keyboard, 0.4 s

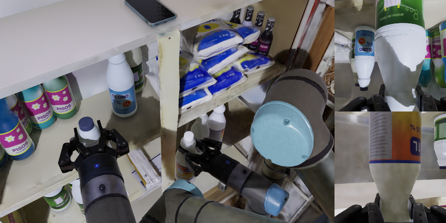R 60 758 544, -76 6 64, -64 0 -77, 43. L -174 509 405, -36 17 92, -93 0 -36, 48. Camera 712, 0 74 67, 100 0 0

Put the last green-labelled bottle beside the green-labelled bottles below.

R> d8 f7 w4 e2 x39 L> a8 f22 s5 q1 x39
